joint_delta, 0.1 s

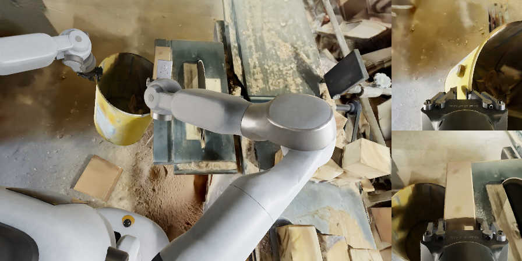R joints -150 -66 85 100 130 0 42, 583 -6 84, 62 23 -75, 29 -95 -6, 54. L joints 6 -46 55 -73 -136 28 -59, 583 279 -67, 23 9 -97, 33 -94 -1, 16. Camera 76 -183 884, 42 0 -91, 29 -95 13

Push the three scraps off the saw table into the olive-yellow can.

R502500501498501500502472 L494500498504499498500484
